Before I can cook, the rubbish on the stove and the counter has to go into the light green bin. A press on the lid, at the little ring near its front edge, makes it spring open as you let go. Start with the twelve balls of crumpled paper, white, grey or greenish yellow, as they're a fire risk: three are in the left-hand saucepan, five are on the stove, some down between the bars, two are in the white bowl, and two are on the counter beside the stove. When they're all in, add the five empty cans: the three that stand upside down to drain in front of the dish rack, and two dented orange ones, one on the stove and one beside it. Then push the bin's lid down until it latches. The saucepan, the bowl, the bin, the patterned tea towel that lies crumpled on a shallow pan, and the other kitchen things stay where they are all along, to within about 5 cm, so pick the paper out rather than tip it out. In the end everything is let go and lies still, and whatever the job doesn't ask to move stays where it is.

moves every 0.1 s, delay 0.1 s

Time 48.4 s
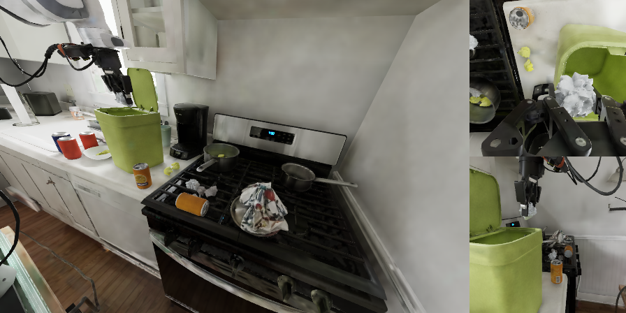C526 R386532407512598513410505543047e350469281

R461552539500508503490
R470565534498507505490
R478575529496506507490
R487575522495505507490
R492572518495504507490
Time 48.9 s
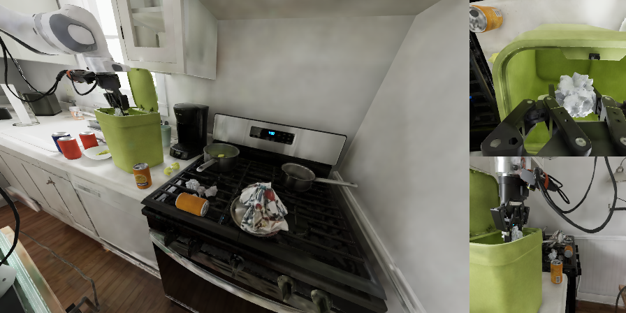C526 R375555417509599509412503547047e352469292

R494557513496503506490
R495543510498503505490
R496524507499504504519
R496511505500504503519
R497503504501504502519
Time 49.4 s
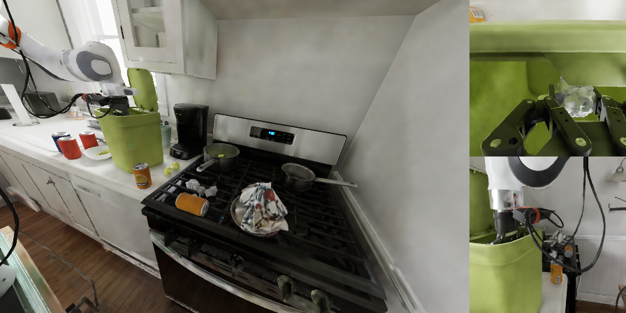C526 R374571420505600505412502547053e356470302

R497501504501504502512
R497502503500503502500
R497502503500503502500
R497502502500503502500
R498502502
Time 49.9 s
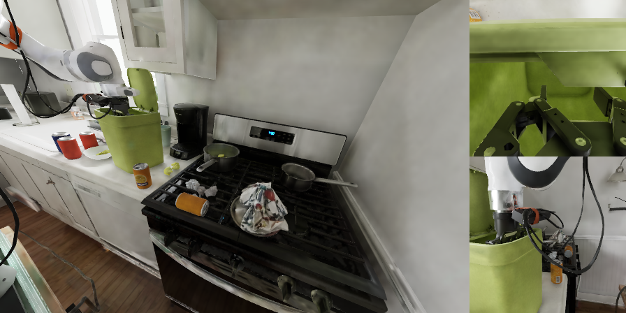C526 R374571420504600506413501549066e356470302

R499502502
R500501502
R500501502
R500500502
R500499502
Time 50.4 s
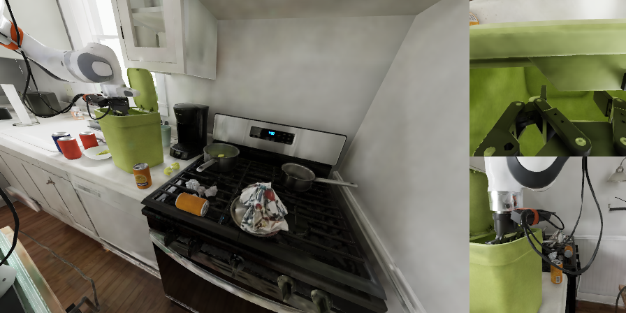C526 R373571420503600506414500550066e356470302

R500499502
R500499502
hold
hold
hold
hold
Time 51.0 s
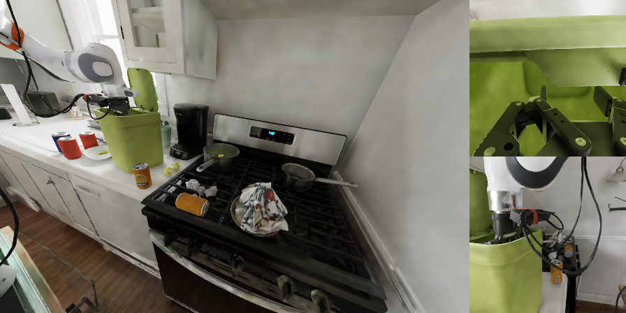C526 R373571421503600506413500550066e356470302

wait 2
R500484498
R500468497500502499500
R500446492501506498500
R500430487502511496500
R509422481501515496500
R517421477499517496500
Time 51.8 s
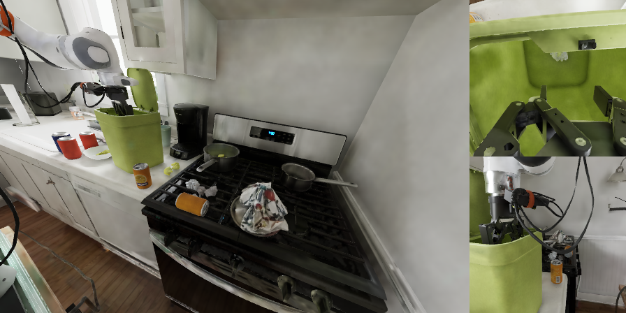C526 R374554421505600508418500558066e355469299

R531435475498518497500
R544449476497518498500
R560469472497518499500
R571483467497519501500
R576497463497519502500
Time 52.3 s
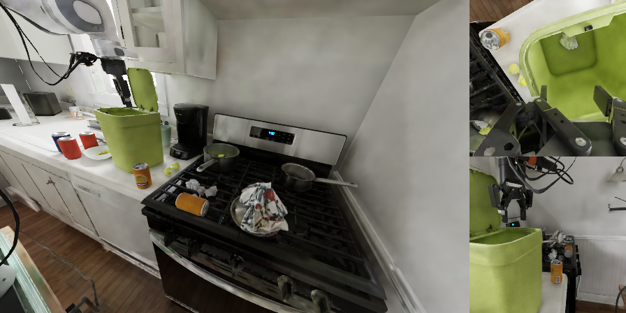C526 R389535413506600506433500575066e354468293

R575504461497518502500
R572511460498518503505
R570518460498517504505
R570526460498517504506
R571532462498517504500
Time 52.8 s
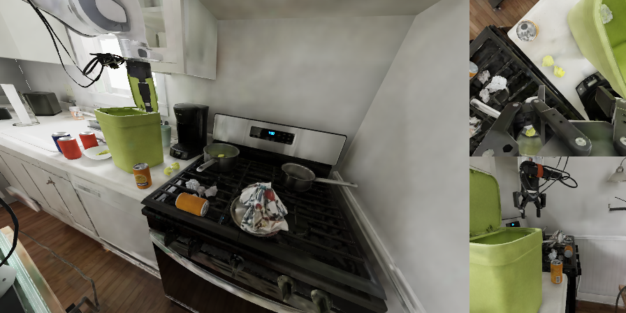C526 R419538399504600502454500589071e358469293

R572536464499517504500
R573538466499517504500
R573539466499517504500
R573538467500517504500
R574537469500516504500
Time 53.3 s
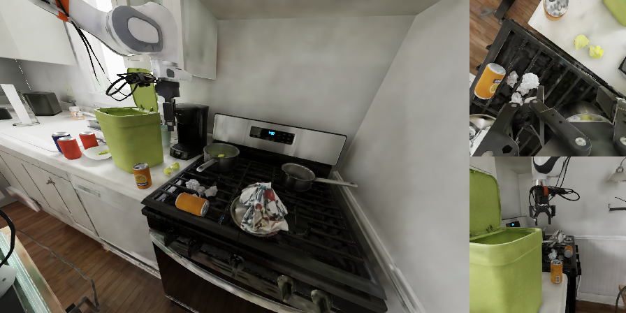C526 R447552385499600500478500598073e367470298

R575536470500516504500
R576538471499516503500
R576540472499515503500
R572544475499514503500
R568546477500513503500
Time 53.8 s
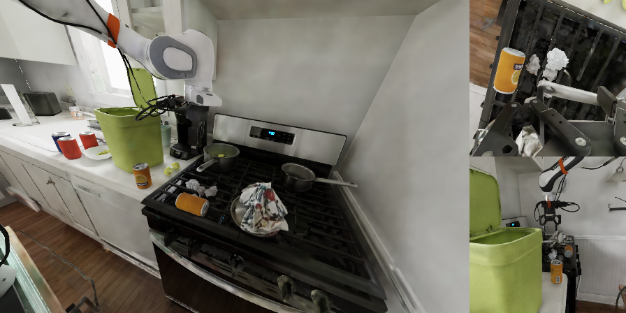C526 R474567372495600499502501600073e379475307

R550547484500509502500
R535547490500505502500
R519532497
R509516500
R505503501
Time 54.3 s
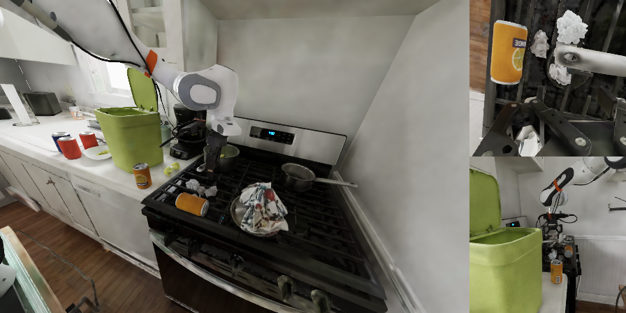C526 R487583368492600498512503599073e390481314

R504496500
R503495499
R502497498
R501498497
R500499497
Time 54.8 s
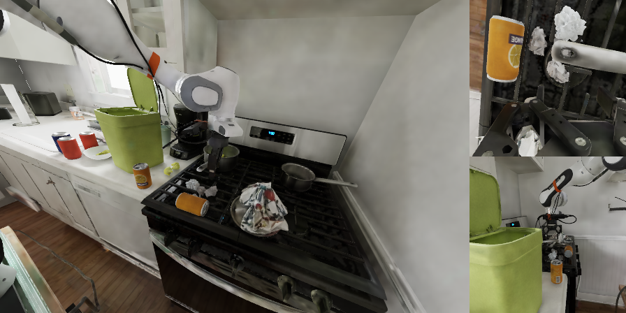C526 R488582368493600499511502599073e391482314

R499499498
R498499500
R497499501
R497499501
R498499500
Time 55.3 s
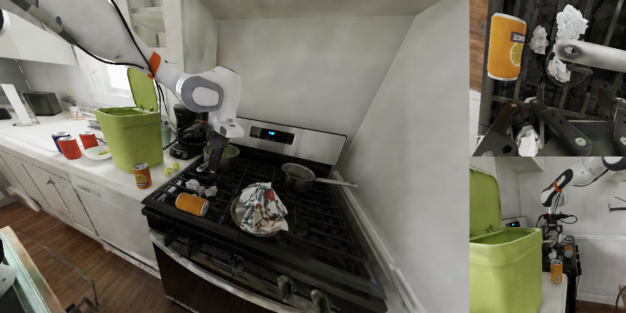C526 R488583368492600499510501599073e391482314

R498499499
R499499498
R498499498
R498500499
R498500499
R498501499
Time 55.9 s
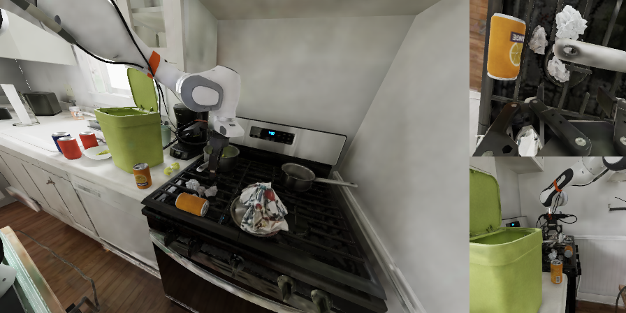C526 R488582368492600500510501599073e391482314

R498501499
R498501499
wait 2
R498515497500501499508
R497530495500501499508
R498540496501501498506
R499544498
R501542500
R503538502
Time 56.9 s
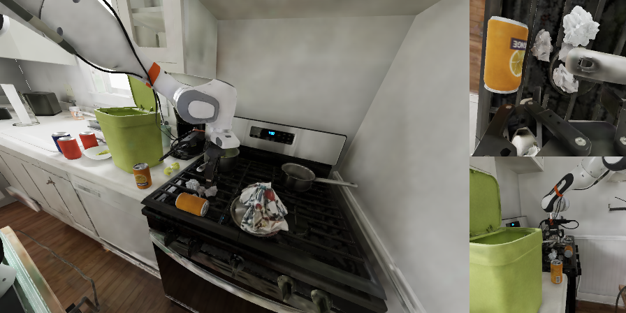C526 R485594365492600499511502599081e391483314

R505533503
R506528504
R507523504
R507519504
R507513503
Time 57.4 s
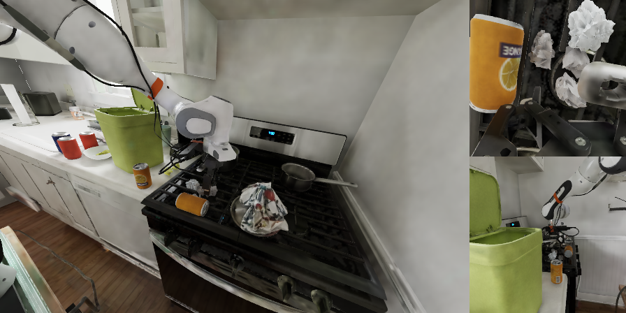C526 R484603365492600499512502599081e393484316

R508509503
R508507503501499498460
R508506504501499498460
R508506504501499498460
R508506504501499498460
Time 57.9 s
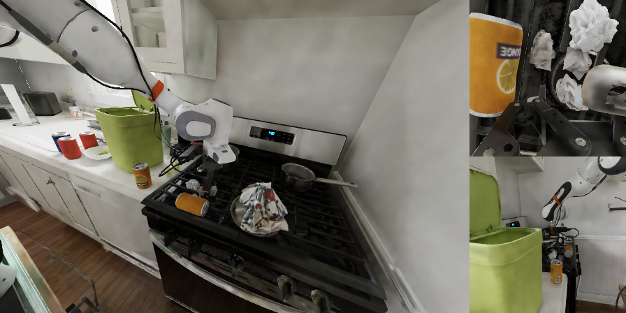C526 R484604365492600499512502599059e393485316

R506505503501499499460
R505504502501499499460
R503502501500499500461
R503502500500500500463
R502502500500500500463
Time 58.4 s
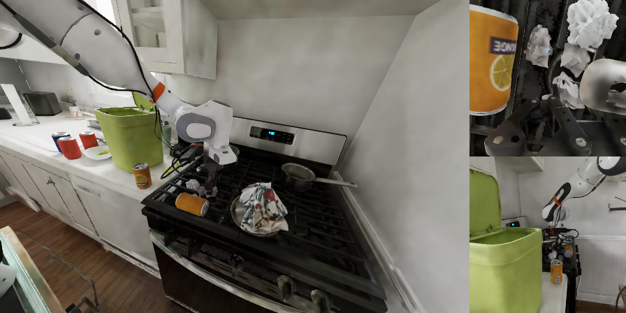C526 R485605366493600500511500599038e394485317

R502502500500500500463
R502502500
R502502500
R502502500
R502502500
R502502500
R502502500
R502502500
R501502500
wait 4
R503486500
R506470501500499500490
R511447503500496500490
R515426505500493499490
R508419507500490499490
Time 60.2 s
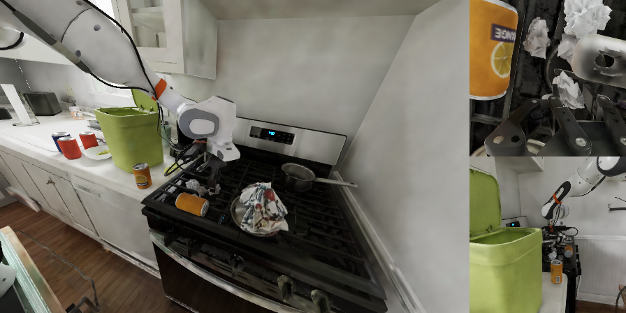C526 R490597368494600502508499600038e393485316

R501418506500489498490
R482425508499487498490
R467430511498486497490
R447436516497484497490
R432439520498483497490
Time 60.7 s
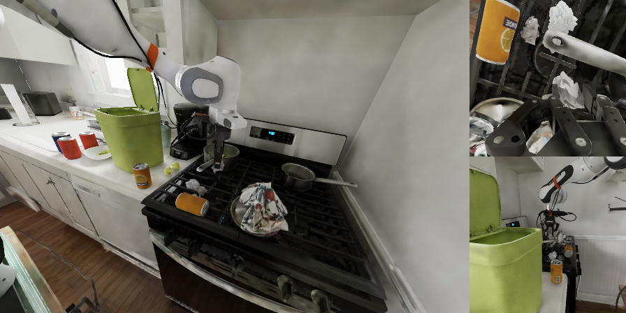C526 R488572375497600505492495600038e387480312

R420445519498483496490
R412449516498483496490
R408453512498483496490
R407456510498484496490
R409458509498485496490
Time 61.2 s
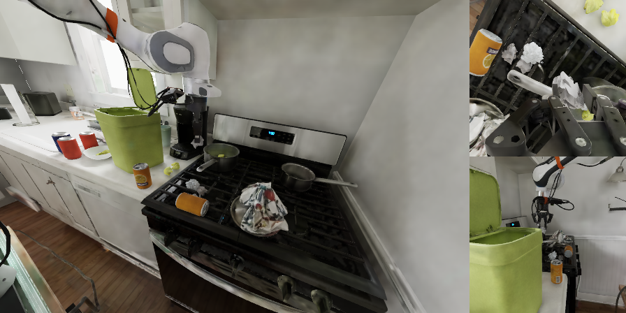C526 R460554390498600506469493595037e374473305

R411459508498485495490
R412460508498486495490
R414460508498487495490
R415462509498487494490
R417463509498488494490
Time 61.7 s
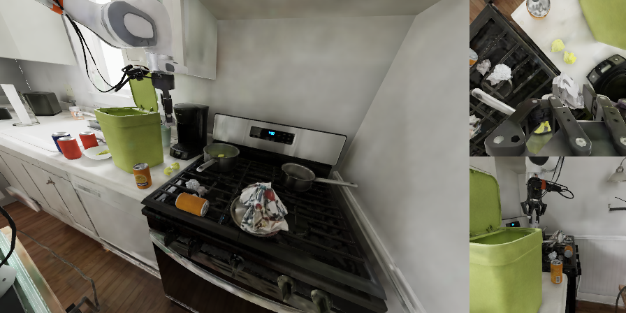C526 R427540402499600508448492585037e362469297

R419467509498488494490
R422470510498489494490
R428479509498489494490
R433487509499489494490
R442502505499490493490
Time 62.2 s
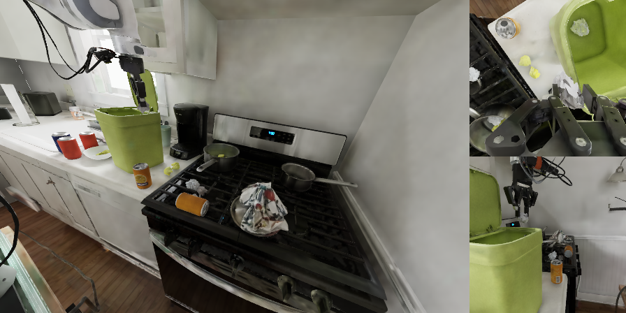C526 R396532413500599510431493572037e355468293

R448515502500491493490
R456536500500490493490
R462552499500490493490
R470564500498489494490
R476570503496487495490
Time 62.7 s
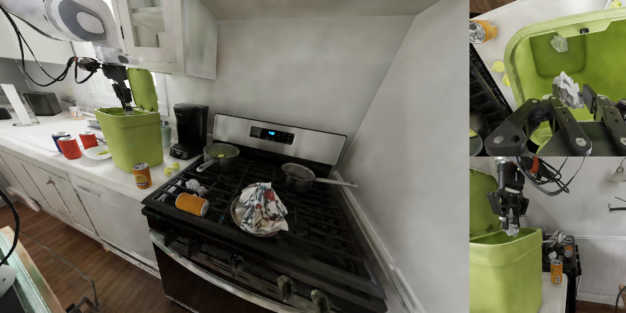C526 R377545419501599511420494560037e354469295

R485569505496488496490
R492565506496490496490
R498551503497494496490
R501537499498496496490
R502517496499497495520
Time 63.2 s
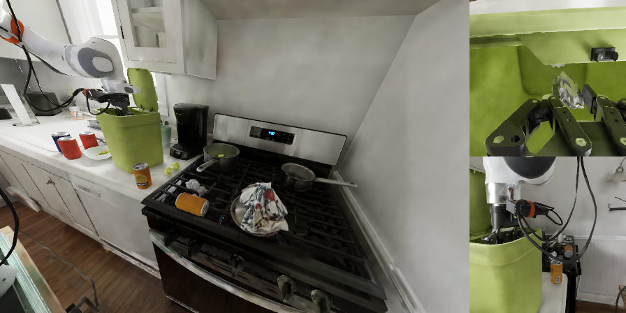C526 R372570422499600506414496551037e356470303

R502504494500498495520
R501495493501498495520
R501493492501499495512
R501493491500499495500
R501493491500499495500
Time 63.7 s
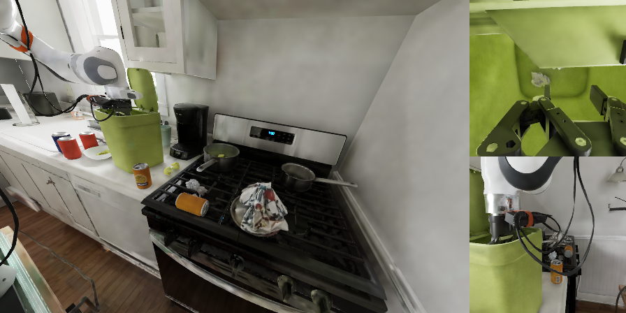C526 R372573423500600506414497550056e357470305

R501494491500500496500
R500495491
R501497493
R501499495
R501500498
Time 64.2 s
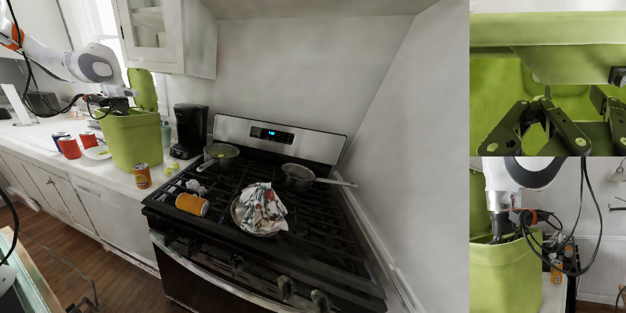C526 R372571421504600506413500549056e356470303

hold
hold
hold
hold
R500501502
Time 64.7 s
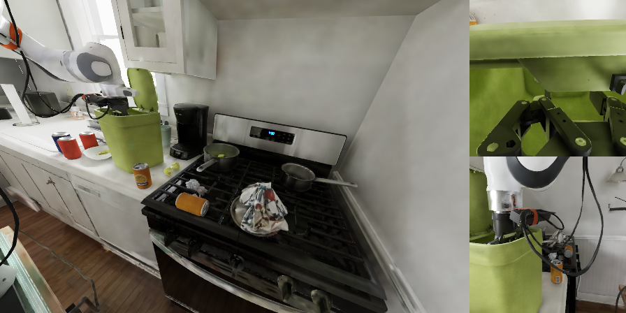C526 R373571421504600506414500550056e356470302

R500501502
R500501502
R500501502
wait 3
R500499502
R500499502
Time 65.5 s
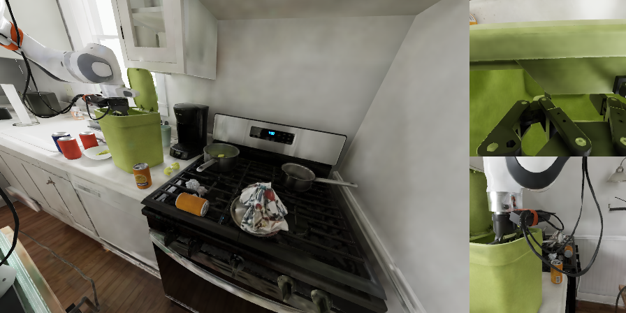C526 R373572421504600506414500550056e356470303

hold
hold
hold
hold
hold
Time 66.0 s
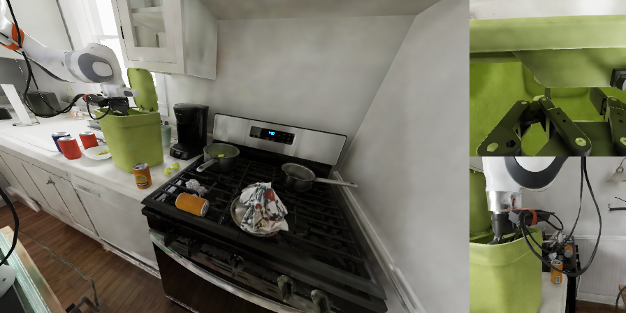C526 R373571421504600506414500550056e356470302

hold
R500484498
R500469496501499499500
R502447489502499497500
R504431482503498495500
R510423475502497494500
R516421471501496494500
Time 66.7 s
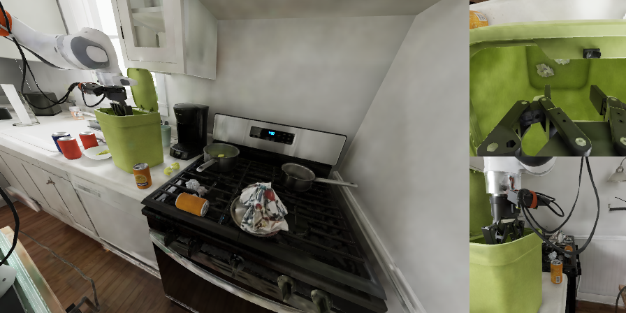C526 R374555419507600506414503551056e354469297

R525434469500495495500
R533448469499494496500
R547467463498494496500
R558480458498493496500
R565494454498493497512
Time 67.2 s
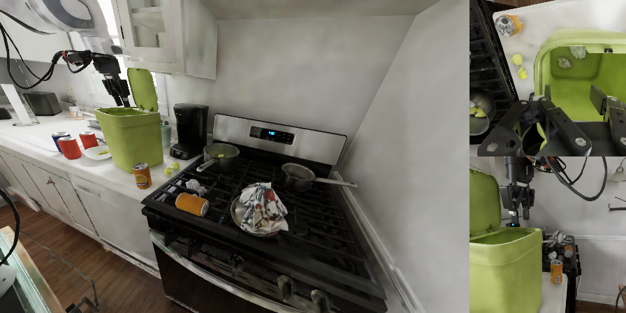C526 R387534407513599505413509548056e352468286

R566504450499493497512
R564518448498493496518
R561528449499492495509
R558539452500492494515
R557548453500491494507
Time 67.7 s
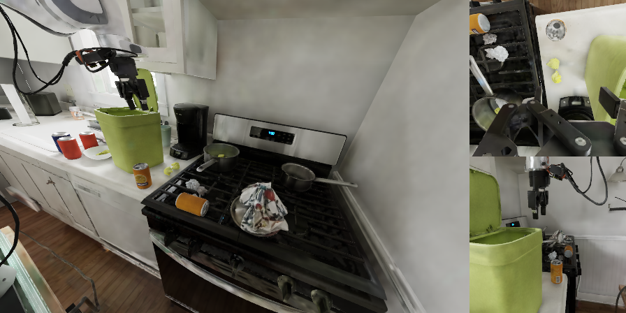C526 R414538390516599502411514543078e352468281

R557553453500491493506
R556556453500491493500
R555556454500492493500
R554557455500492493500
R554558458500492493500
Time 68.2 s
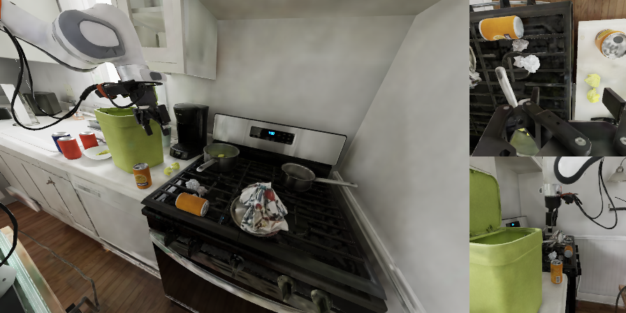C526 R438558373524597500410522538084e354469279

R554560460499492493500
R552562464499492494500
R551563468499492495500
R541560477500493496500
R533557486500494497500
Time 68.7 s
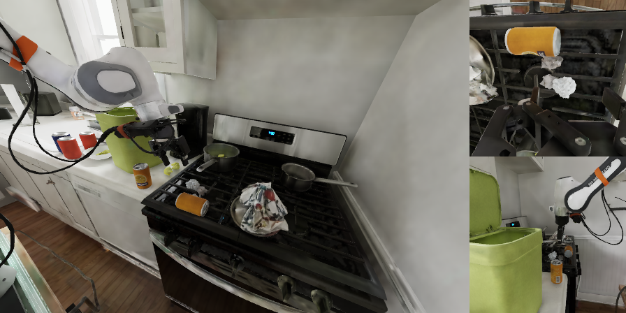C526 R459580359531595498410530532084e360469285

R519539494501495498500
R509522499501496499500
R503507501502496499500
R501499502502497498500
R502496501502497498500
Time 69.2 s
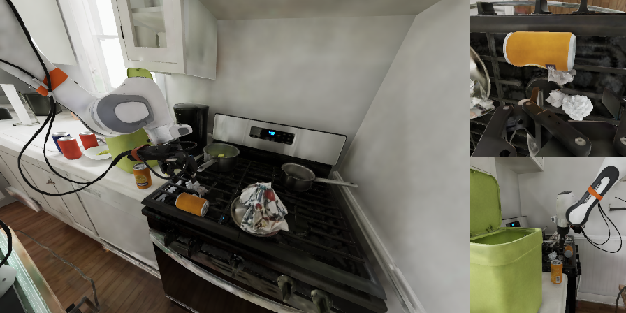C526 R463591357531595498410531531084e366469292

R501496501502497499500
R500497499502498499500
R498498499
R496499499
R495500499
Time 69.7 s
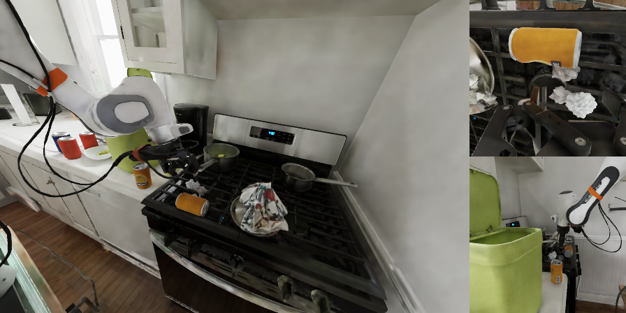C526 R465590357533594500410532529084e366469292

R495501499
R496501499
R498500500
hold
hold
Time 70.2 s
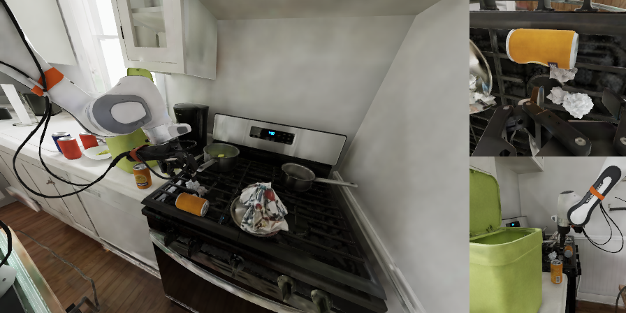C526 R463590357533594500410531529084e366469292

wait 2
R505515502499501500500
R509529504
R513539504498503500500
R516546503497504499500
R518544503496504499500
R520539504497504498500
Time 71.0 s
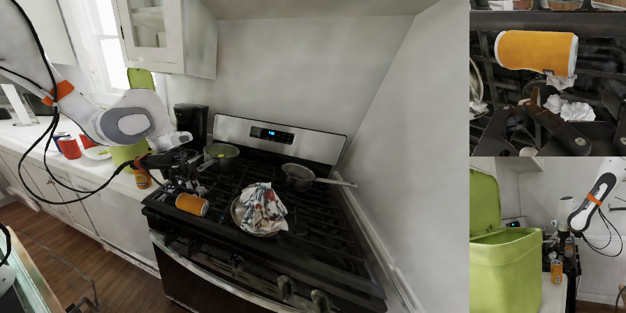C526 R464600357532595499409531529084e371471297

R521531505497504498500
R521526505498503498500
R519521504499503498500
R517517503499502498500
R515512502499502498500
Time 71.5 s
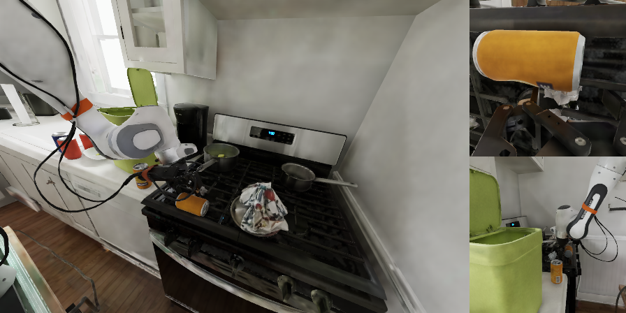C526 R467609357532595497410531530084e377473304

R513508502499502498500
R512505503499502498460
R511504503499502498460
R510503502499502498460
R508504502499502498460
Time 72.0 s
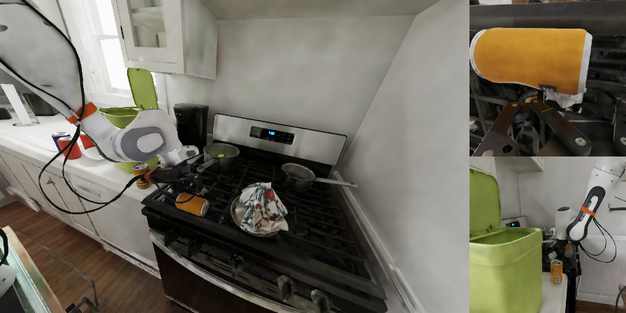C526 R469610357533594497410532530062e379474305

R505503502499501499460
R502502502500501499460
R500501502500500500460
R498501501500500500460
R498501500500500500460
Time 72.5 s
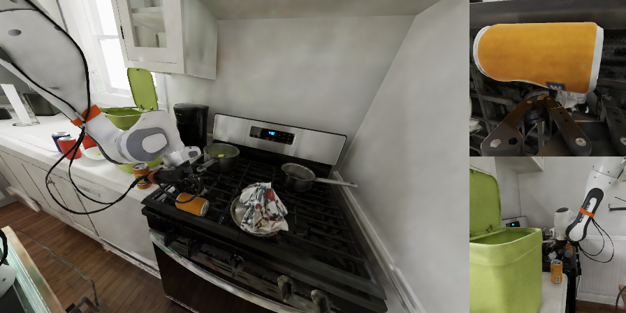C526 R471611358534594496411533531047e380475307

R498501500
R498501500
R498501500
R498501499
R498501499
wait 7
R494489501
R489478503
R481461508501501500490
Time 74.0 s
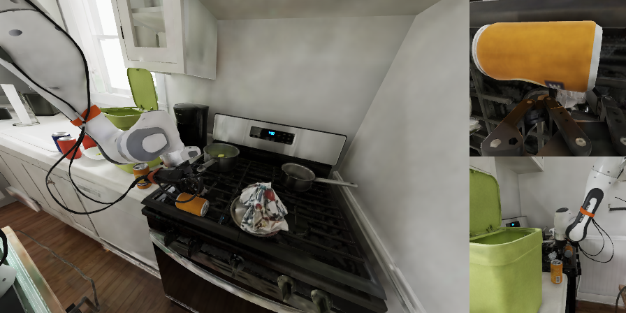C526 R471611358534594496411534531047e378474306

R475445512502502500490
R468430520504503499490
R462421526505503499490
R455419528505504500490
R450421527505504501490
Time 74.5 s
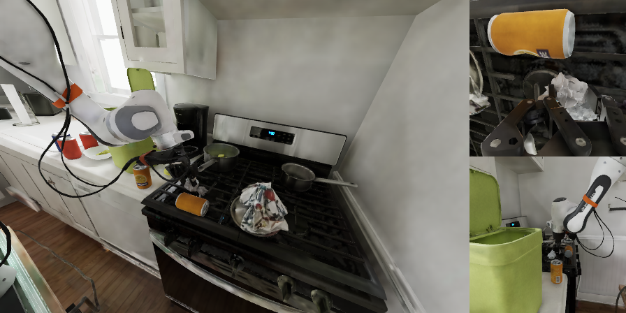C526 R462592366536593498413535534047e369471297

R443426525505504503490
R439429524504504504490
R436431526503504505490
R435432528503504506490
R436432532503504507490
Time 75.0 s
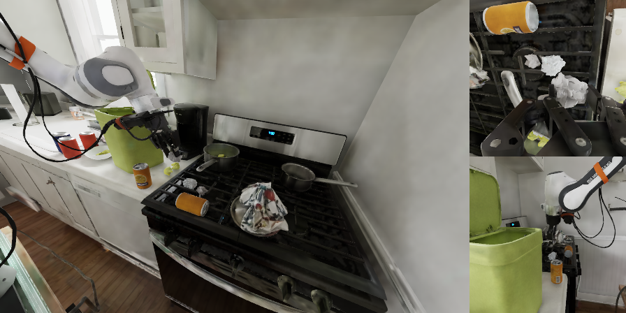C526 R441568378534594501413531539047e356468284

R438433534503504507490
R438435535502503507490
R437436536502503508490
R436439537502503508490
R436440537502503508490
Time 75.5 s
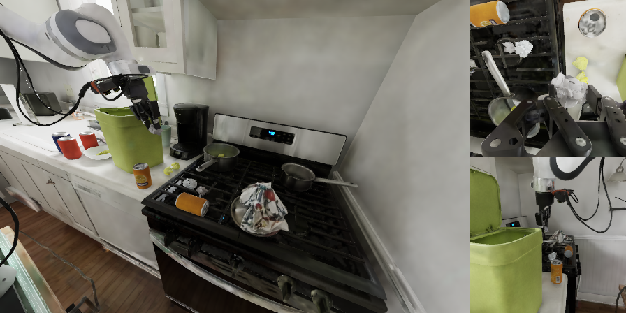C526 R419546392528596504413524544046e351468280

R436447537502503508490
R436454538501503508490
R438470539501502508490
R439483539500502509490
R440503537500502509490
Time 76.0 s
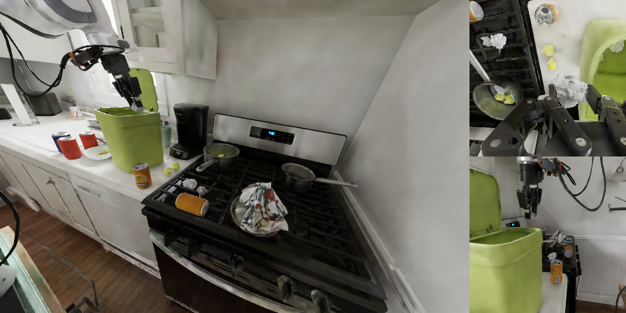C526 R397532405524597507414517548046e351468284

R441517535500502508490
R445534530500502508490
R448545528501502508490
R459557523501501510490
R469565518500500512490
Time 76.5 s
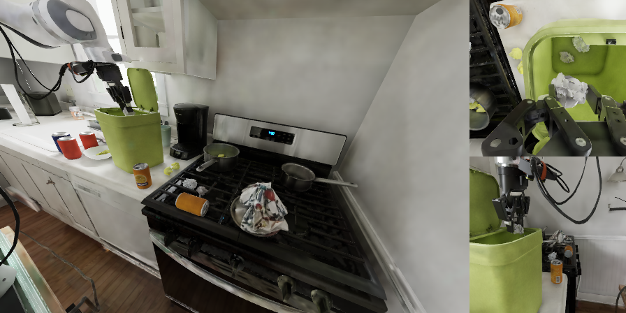C526 R379546417517598507414511550046e353469293

R481565512499500513490
R488561509499500512490
R493546506499499510490
R495532504500499507490
R495514502501498505519
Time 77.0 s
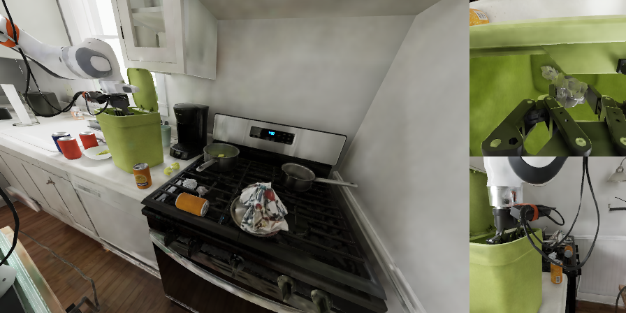C526 R376571420507600505414504552046e356470302

R495501501501498504519
R494494500501498504519
R495491500501498504512
R495491500501498504500
R495491500501498504500
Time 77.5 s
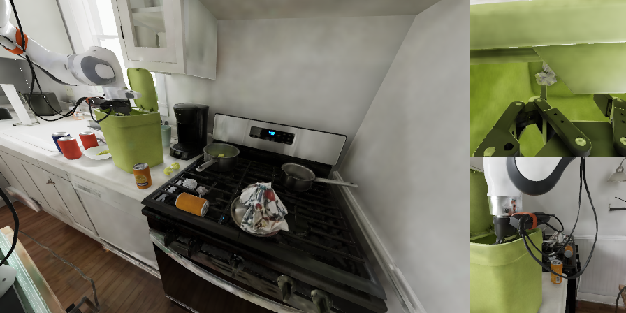C526 R375574420506600505414503552066e357470304

R496491500501497503500
R498492499
R498495499
R498498499
R498500498
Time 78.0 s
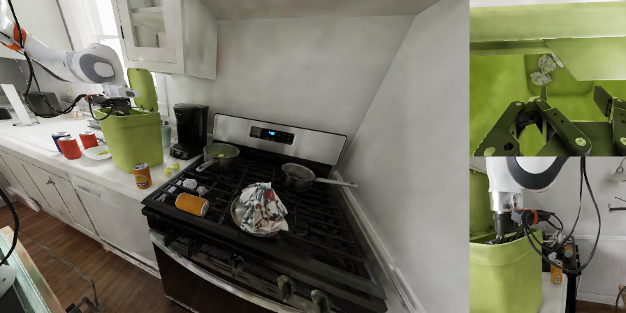C526 R375571421503600507413499550066e356470302

R499501498
R500501498
hold
hold
hold
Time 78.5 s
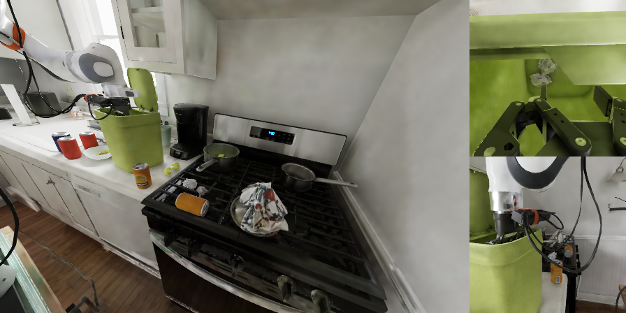C526 R375571420503600506413500550066e356470302

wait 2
R499485500500500499500
R498470499500500498500
R498448495500500495500
R498433492500499492500
R508425488499499491500
